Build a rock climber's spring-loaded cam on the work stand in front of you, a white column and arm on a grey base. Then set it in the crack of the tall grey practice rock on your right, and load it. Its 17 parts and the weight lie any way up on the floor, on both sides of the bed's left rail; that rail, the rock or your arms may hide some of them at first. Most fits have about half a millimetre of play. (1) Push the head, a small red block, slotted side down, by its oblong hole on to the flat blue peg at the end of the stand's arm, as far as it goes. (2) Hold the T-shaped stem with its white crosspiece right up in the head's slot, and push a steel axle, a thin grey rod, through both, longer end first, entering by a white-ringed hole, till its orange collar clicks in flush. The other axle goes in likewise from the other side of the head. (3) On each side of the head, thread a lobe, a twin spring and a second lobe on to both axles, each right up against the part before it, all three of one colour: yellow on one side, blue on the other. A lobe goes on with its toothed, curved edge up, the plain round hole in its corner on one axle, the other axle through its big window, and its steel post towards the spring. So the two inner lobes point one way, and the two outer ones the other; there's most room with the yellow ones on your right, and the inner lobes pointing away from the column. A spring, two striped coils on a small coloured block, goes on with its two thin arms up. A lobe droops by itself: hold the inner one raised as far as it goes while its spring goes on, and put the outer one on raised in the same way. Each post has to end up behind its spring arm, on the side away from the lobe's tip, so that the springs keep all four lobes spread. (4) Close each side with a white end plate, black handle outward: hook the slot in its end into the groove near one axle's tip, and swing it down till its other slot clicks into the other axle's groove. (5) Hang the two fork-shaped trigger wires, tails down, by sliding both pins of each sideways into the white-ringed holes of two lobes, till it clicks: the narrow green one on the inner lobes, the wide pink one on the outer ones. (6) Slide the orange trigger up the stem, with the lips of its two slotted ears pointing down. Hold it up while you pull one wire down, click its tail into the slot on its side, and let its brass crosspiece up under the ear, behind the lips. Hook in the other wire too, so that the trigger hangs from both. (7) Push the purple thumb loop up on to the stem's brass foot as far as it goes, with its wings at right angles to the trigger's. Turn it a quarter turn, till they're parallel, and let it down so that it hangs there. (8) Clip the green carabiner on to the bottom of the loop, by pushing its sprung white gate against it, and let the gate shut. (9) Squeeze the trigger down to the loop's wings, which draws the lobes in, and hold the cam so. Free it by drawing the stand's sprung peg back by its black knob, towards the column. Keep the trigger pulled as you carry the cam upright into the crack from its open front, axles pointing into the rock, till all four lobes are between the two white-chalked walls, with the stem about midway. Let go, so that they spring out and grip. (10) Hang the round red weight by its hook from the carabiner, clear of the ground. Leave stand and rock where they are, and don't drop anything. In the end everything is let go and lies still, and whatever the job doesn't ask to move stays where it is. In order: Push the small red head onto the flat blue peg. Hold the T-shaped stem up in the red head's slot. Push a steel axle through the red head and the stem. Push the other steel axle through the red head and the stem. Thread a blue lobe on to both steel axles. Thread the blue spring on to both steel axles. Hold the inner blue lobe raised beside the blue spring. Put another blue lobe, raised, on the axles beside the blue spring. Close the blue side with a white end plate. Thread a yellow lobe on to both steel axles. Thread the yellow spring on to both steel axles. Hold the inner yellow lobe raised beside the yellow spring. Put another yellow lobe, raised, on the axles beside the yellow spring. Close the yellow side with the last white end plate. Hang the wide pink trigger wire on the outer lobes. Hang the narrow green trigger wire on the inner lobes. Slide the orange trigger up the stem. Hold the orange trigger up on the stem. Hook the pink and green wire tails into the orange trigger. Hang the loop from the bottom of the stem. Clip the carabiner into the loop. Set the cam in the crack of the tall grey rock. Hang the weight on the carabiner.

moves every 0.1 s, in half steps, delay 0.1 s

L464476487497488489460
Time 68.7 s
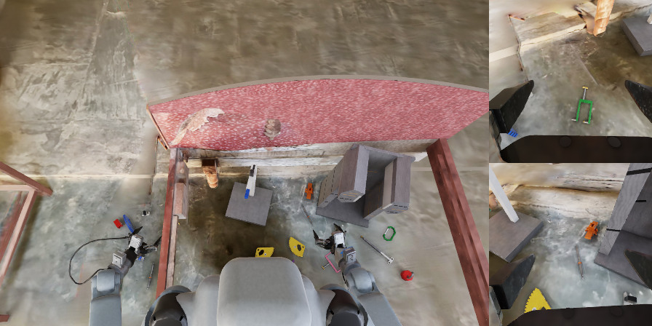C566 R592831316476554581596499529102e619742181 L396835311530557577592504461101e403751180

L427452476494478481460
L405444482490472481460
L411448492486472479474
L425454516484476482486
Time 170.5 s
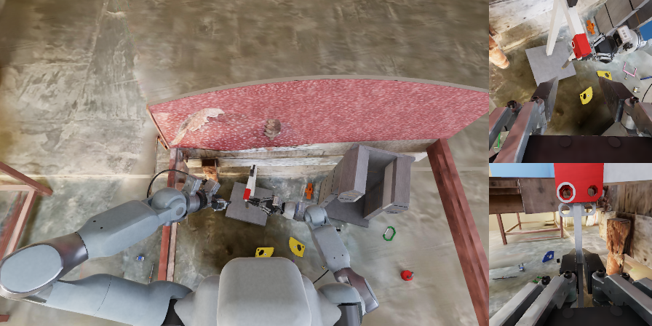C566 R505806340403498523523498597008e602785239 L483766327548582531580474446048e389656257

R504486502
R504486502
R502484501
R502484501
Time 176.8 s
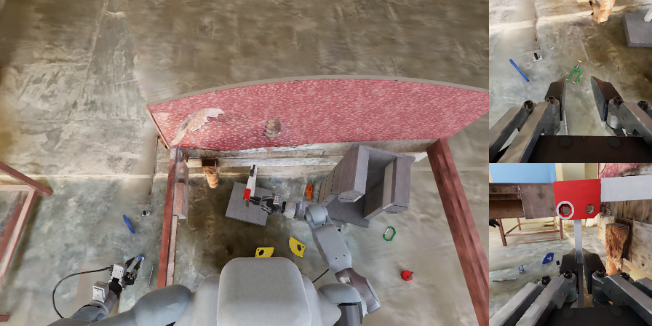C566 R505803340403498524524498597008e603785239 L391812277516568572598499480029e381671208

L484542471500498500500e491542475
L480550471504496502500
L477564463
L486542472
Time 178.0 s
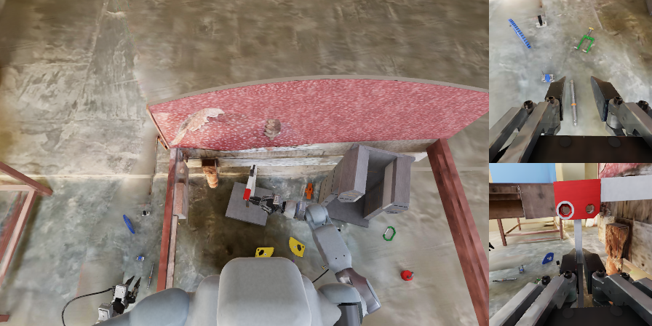C566 R505803340403498524524498597008e603785239 L383841260511568573599501485029e374699205

L492546482497498501500e516544454
L491558479e530558428
L487570474499494502500
L491544488
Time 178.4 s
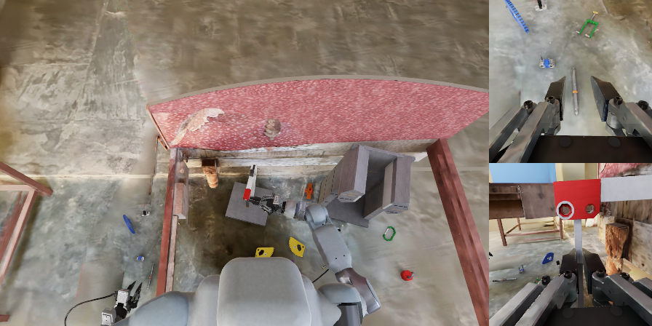C566 R505803340403498524524498597008e603785239 L382852256509569572599501486029e378709196

L496546486e538552443
L498560478499498502500e553568428
L488564475499494502500
L491542491
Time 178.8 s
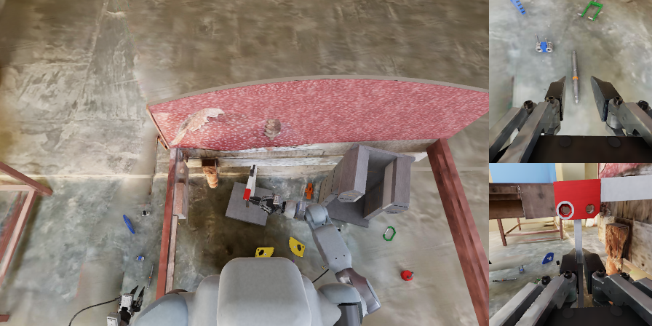C566 R505803340403498524524498597008e603785239 L382863251508569571599501488029e385720186

L494536490e544548460
L503538486e555550450
L495534488
L492524498
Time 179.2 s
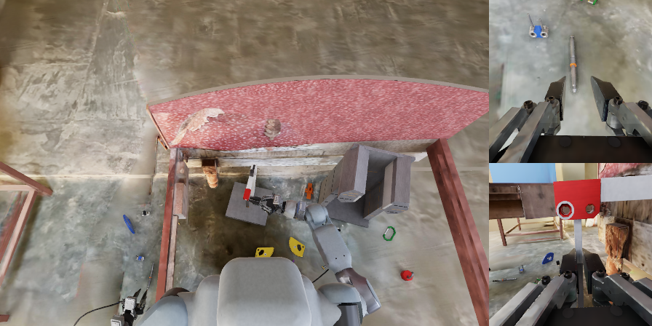C566 R505803340403498524524498597008e603785239 L383870249508570571599501488029e393730179

L497520494e536532476
L503520490e543530471
L494514494499496502500
L491512500
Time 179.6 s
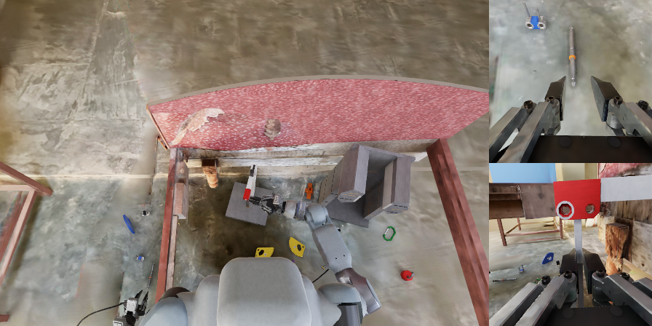C566 R505803340403498524524498597008e603785239 L383875247508570571599501488029e399736175

L497514496e522520489
L501516494e527524488
L497508496
L493502501
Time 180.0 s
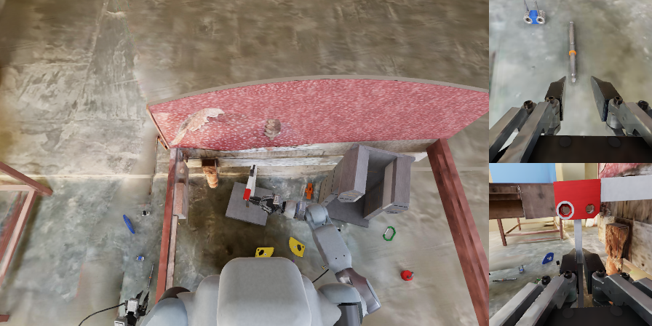C566 R505803340403498524524498597008e603785239 L383877247507570571599501488029e402739174

hold
hold
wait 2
L501516519499498502500
L501530535
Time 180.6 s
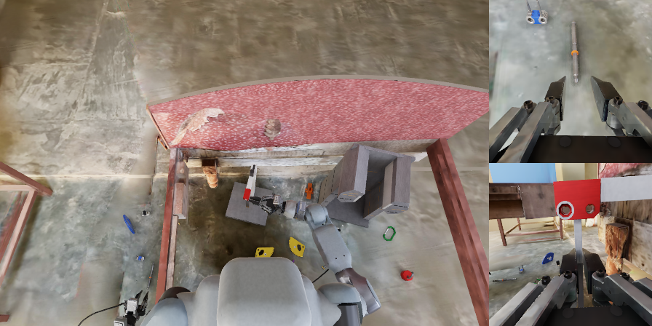C566 R505803340403498524524498597008e603785239 L382878247506570571599502489029e402740174

L507530542499496502500
L503520524
L506516519e515524501
L504518518e516526504
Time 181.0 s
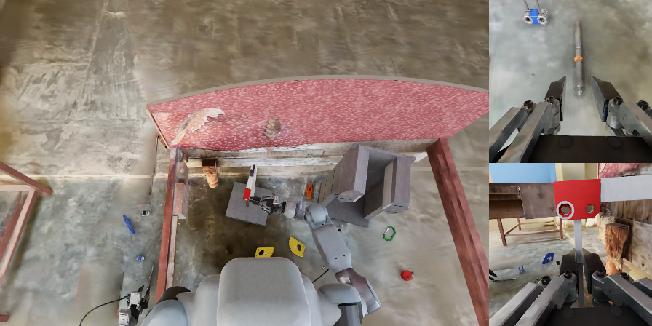C566 R505803340403498524524498597008e603785239 L383882253504571570599503490029e403745176

L498516520
L499512515
L502510508
L503512506
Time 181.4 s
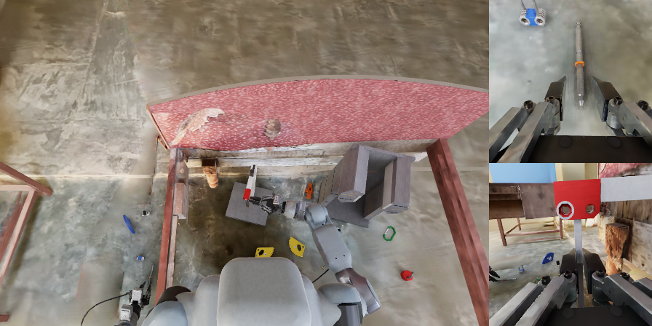C566 R505803340403498524524498597008e603785239 L383885257504571571600503491029e405749178

L503512506
L504512509
L503512506
L504508502
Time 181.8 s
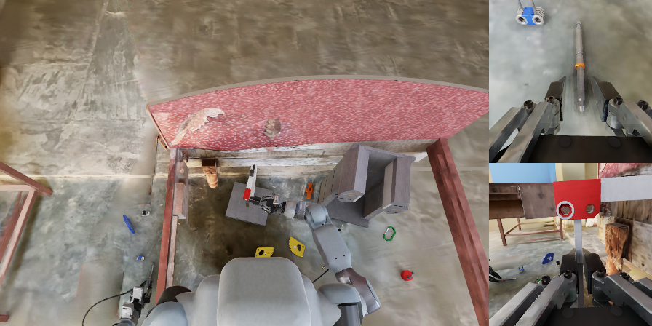C566 R505803340403498524524498597008e603785239 L383887259504571571600503491029e405751179

L503504499e509506496
L504502497
hold
hold
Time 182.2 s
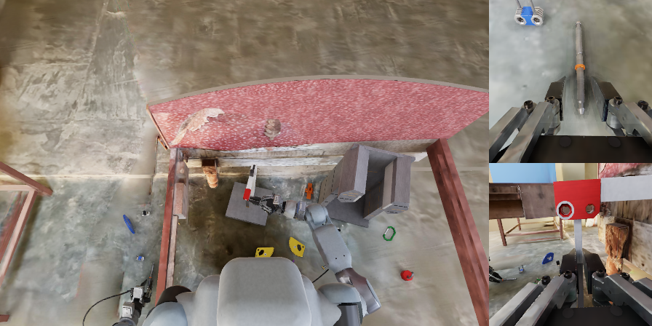C566 R505803340403498524524498597008e603785239 L383887259504571571600503491029e406752179

L502502496
L502502496
hold
L503504499498500499471
L502504501498500499471
L500502500500500500481
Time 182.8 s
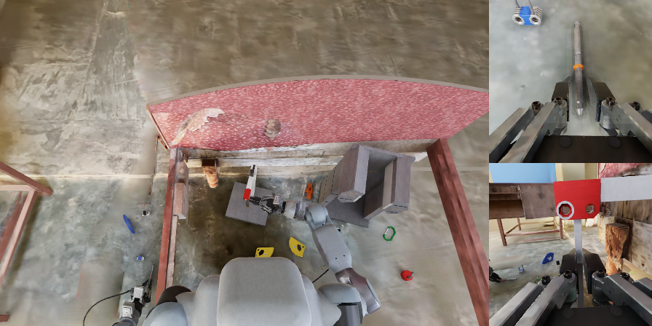C566 R505803340403498524524498597008e603785239 L383888259505571570600503491013e406752179

L499500502500500500494
L500500500500500500494
L500500500500500500494
L499486497
L498470495
L497456496
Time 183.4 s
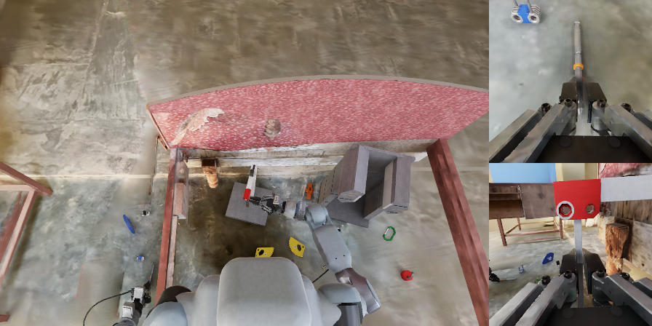C566 R505803340403498524524498597008e603785239 L384887258505572570600502491007e406751178

L498450504
L507436508502504501494
L512422516503508499494
L520402527504512497494
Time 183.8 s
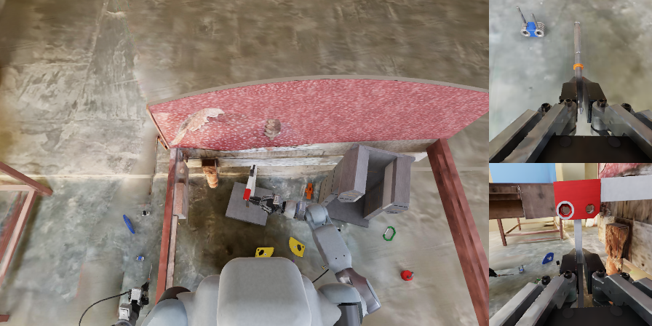C566 R505803340403498524524498597008e603785239 L384879257505572569599503490007e404743174

L527392533504514497494
L533384536505516498494e485414481
L533384536505516498494e490416485
L529384534503516499494
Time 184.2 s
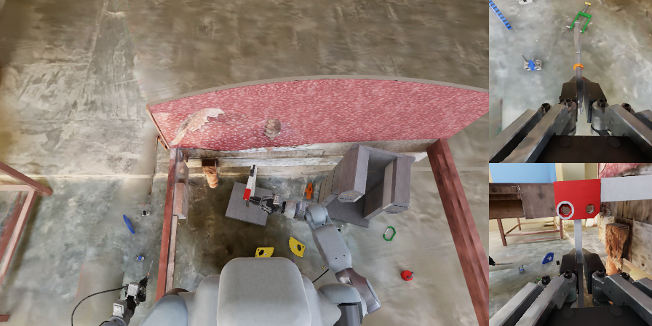C566 R505803340403498524524498597008e603785239 L389856262513570570598501480007e400725171

L531384535503516499494
L532384538505516498494
L531386535504516497494
L528386536503516499494
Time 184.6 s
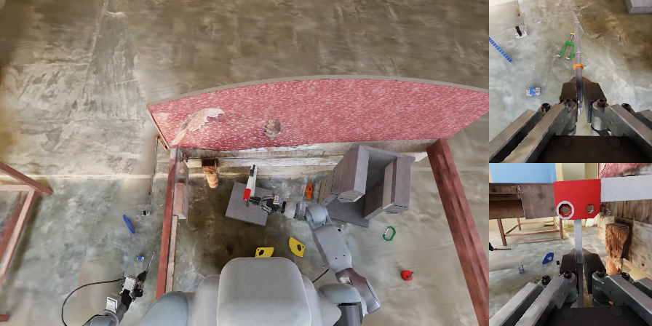C566 R505803340403498524524498597008e603785239 L395835268521569569595501470007e398709169

L527384538504518500494
L526384537505518498494e501422510
L524386536504516500494e505422512
L524388536503518499494
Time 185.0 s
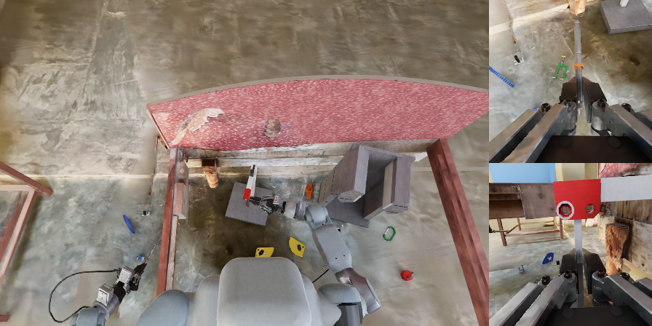C566 R505803340403498524524498597008e603785239 L399813274529568567592500460007e400694170

L526388537503518499494
L519388540504518502494
L522388539504518502494
L522388544504520500494e505450516
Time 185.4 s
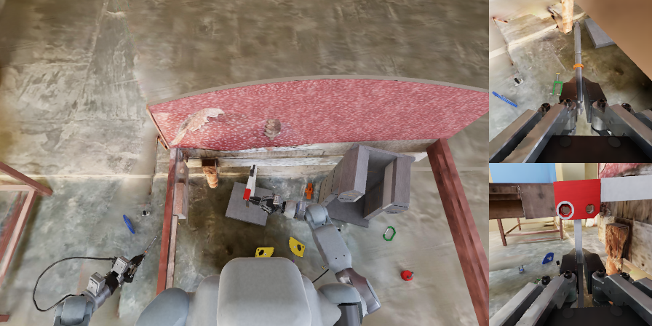C566 R505803340403498524524498597008e603785239 L403791280538567564586500449007e402683171

L522390544504520500494e500452521
L522394544503522504494
L524396547503524504494
L531400556504526502494
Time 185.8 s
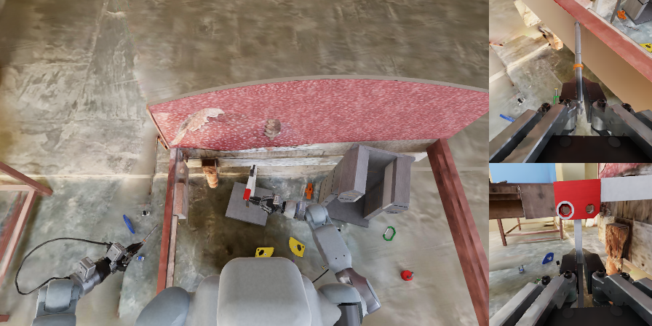C566 R505803340403498524524498597008e603785239 L408770288546567558578500438007e402676174

L537406561504528502494
L551420566503532504494e447494560
L560434569503534504494e437498575
L565462560501532503494
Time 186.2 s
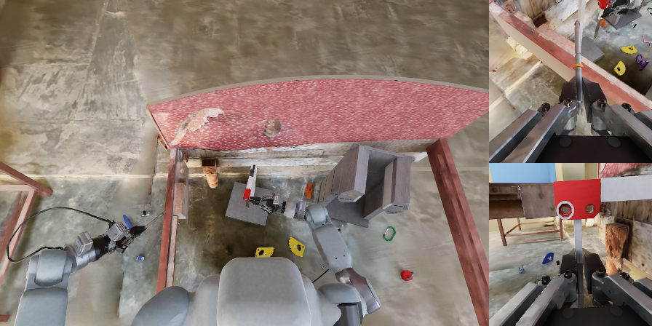C566 R505803340403498524524498597008e603785239 L416753300556567548564502423007e394676182

L561480551502528501494
L559490546502526501494
L560500544502522501494
L564508542500522500494
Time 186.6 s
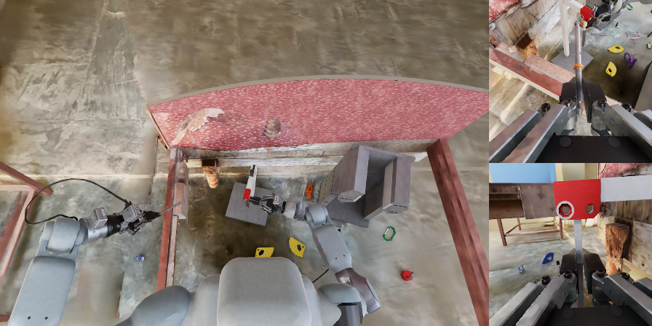C566 R505803340403498524524498597008e603785239 L428749310564568537548502413007e383680197

L566512538500522500494
L541504525501514498494
L539510524501514498494
L549520531500516500494
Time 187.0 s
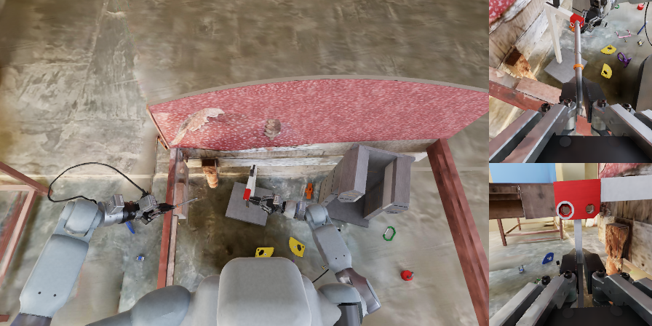C566 R505803340403498524524498597008e603785239 L438752316567568529537502407007e375687210

L567526536501520498494e468556588
L539514524501514498494
L538518523501512498494
L545526531501516498494
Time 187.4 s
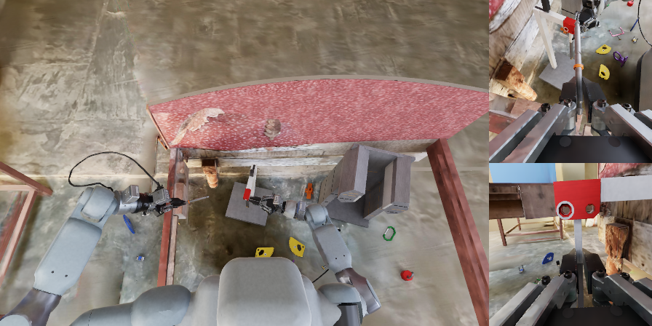C566 R505803340403498524524498597008e603785239 L447756322570569521527502404007e370696223

L561532533499520497494
L537518525501512498494
L537518525502512496494
L540532531501516498494
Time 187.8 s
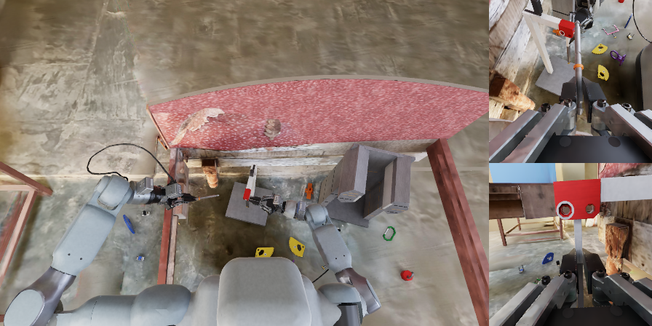C566 R505803340403498524524498597008e603785239 L455762327571569513517502401007e368709237

L556540535499520497494
L534522525501512498494
L530524525501510498494
L533538532501516498494
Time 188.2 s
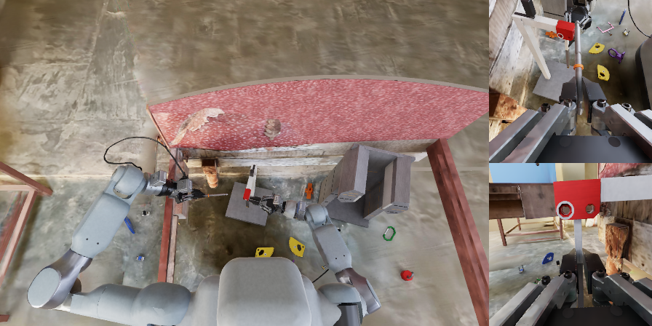C566 R505803340403498524524498597008e603785239 L462769333572569506507502400007e371722250

L547548535500520496494
L528528524501512498494
L522530526501512498494
L527542533501516498494
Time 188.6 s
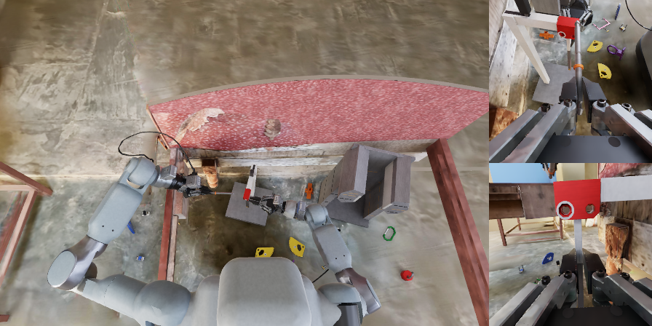C566 R505803340403498524524498597008e603785239 L468777338573568498496502400007e375731261

L535552535499518497494
L522532526501512498494
L515524522500508500494e517496536
L514526521500510500494e514490537
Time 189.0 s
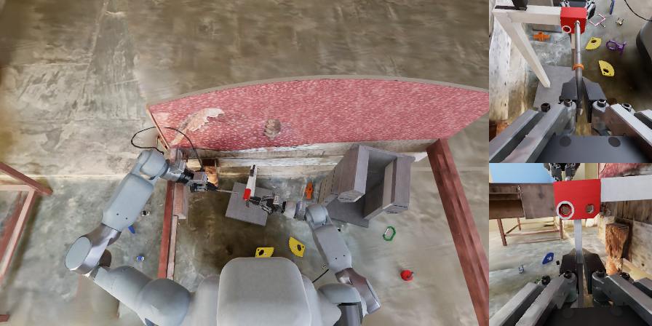C566 R505803340403498524524498597008e603785239 L473785344573568491486502401007e381737271

L516526520500510500494
L512522516501508498494
L509516512501506498494
L509514509e507486520
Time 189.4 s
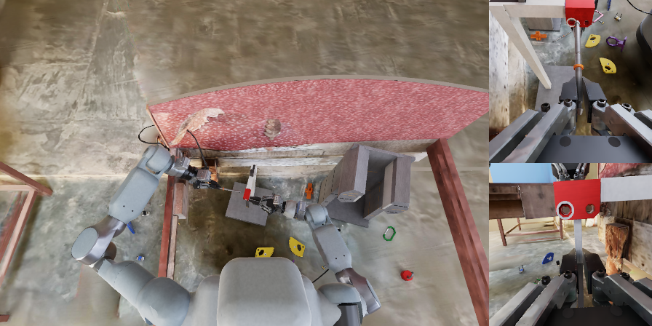C566 R505803340403498524524498597008e603785239 L475790347572568487481502402007e384736277

L510510510501504498494e505480521
L507510508500506500494
L507510508
L510510507501504498494
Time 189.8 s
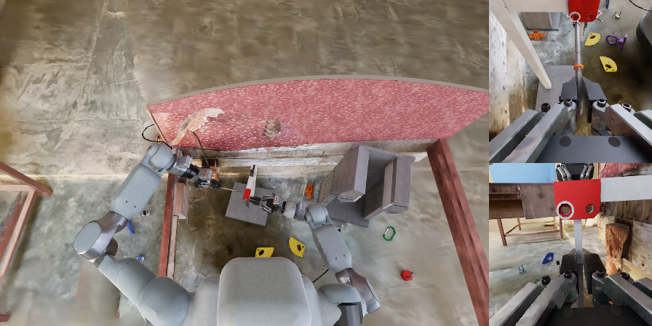C566 R505803340403498524524498597008e603785239 L476793349572568485478502402007e386734280

L506506506
L505502503e501482510
L504500500e498482508
hold
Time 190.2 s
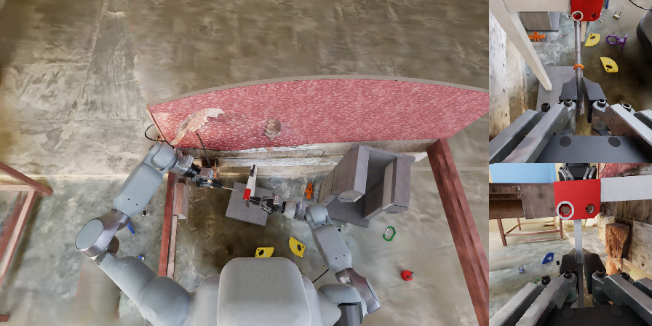C566 R505803340403498524524498597008e603785239 L477794350572568484477502403007e386734282

hold
hold
L502498501
hold
hold
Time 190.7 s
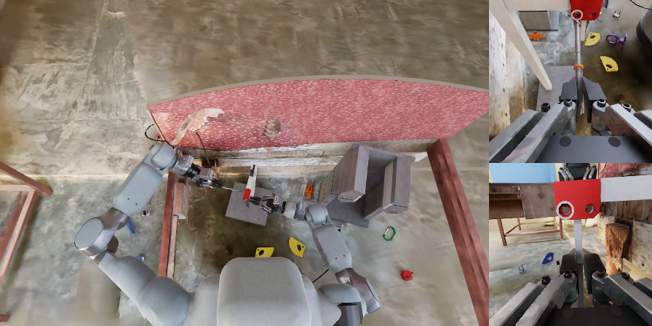C566 R505803340403498524524498597008e603785239 L477794350572568484477502403007e386733282

hold
L507498499
L513496498
L514496496
L516498495500502500493e503484511
L518498496e502482513
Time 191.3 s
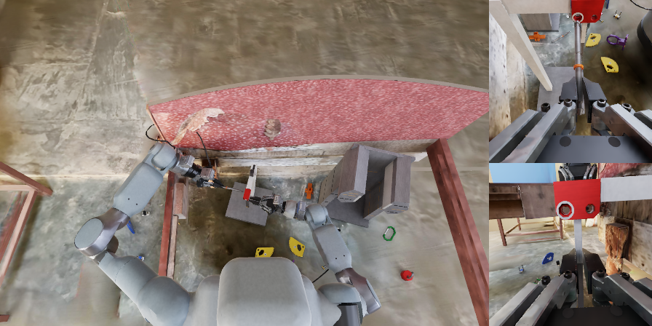C566 R505803340403498524524498597008e603785239 L478794350572568485477502403007e386733282

L515500494
L515500494
L517500493
L517498493
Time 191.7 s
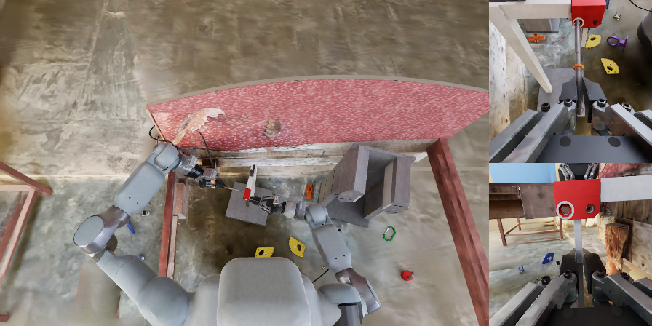C566 R505803340403498524524498597008e603785239 L481793349572568485477503403007e386730284

L517498493e503484511
L518498496e503482511
L516498495
L516498495
